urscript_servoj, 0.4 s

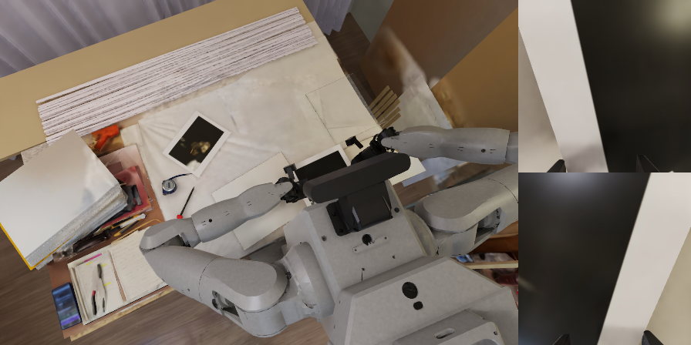R joints -45 -87 90 126 -105 -46 -12, 256 -285 80, -13 41 -90, 27 -86 -43, 34. L joints 39 42 -88 -126 128 10 -60, 245 -59 72, -3 -44 -90, -10 -89 44, 33. Camera 94 198 1228, 24 -10 -97, -36 -93 1
servoj([-0.7933, -1.5174, 1.5751, 2.1907, -1.8246, -0.8055, -0.2048]) # right
rq_move(159) # right
servoj([0.6803, 0.7305, -1.5424, -2.2002, 2.2409, 0.1719, -1.0478]) # left
rq_move(161) # left

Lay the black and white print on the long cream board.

servoj([-0.7814, -1.6062, 1.5816, 2.1155, -1.6550, -0.8152, 0.0426]) # right
rq_move(162) # right
servoj([0.7954, 0.4945, -1.6533, -2.0743, 2.2882, 0.0502, -1.0480]) # left
